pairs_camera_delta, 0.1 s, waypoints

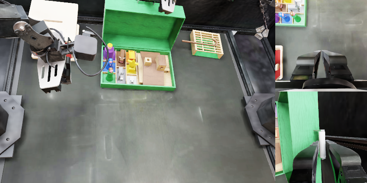R 32 -303 742, -59 -2 81, 4 -100 1, 12. L -181 -29 612, 19 44 88, 9 88 -46, 0. Camera 700, 19 -47 -86

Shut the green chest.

R: position x=+6 y=+39 z=-35 rotation rx=+1.5 ry=-0.1 rz=-0.1 grip=-12 | L: position x=+0 y=+0 z=+0 rotation rx=+0.0 ry=-0.1 rz=-0.1
